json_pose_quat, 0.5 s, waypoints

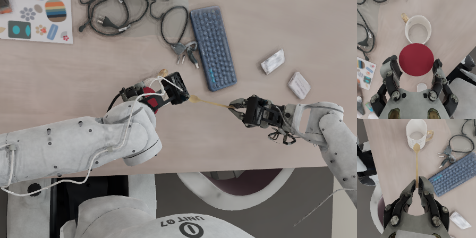R 308 -301 157, 14 61 -78, 97 -23 0, 6. L 310 -44 128, 22 -37 -90, -86 -51 0, 85. Camera 307 201 877, -4 -42 -91, 3 -91 42
{"right": {"position": [0.308, -0.301, 0.157], "rotation": [0.208, -0.740, -0.585, -0.259], "gripper": 0.006}, "left": {"position": [0.310, -0.044, 0.128], "rotation": [0.110, 0.846, -0.484, 0.194], "gripper": 0.085}}

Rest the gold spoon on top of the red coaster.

{"right": {"position": [0.309, -0.302, 0.158], "rotation": [0.206, -0.739, -0.586, -0.260], "gripper": 0.000}, "left": {"position": [0.322, -0.067, 0.121], "rotation": [0.109, 0.846, -0.484, 0.194], "gripper": 0.045}}
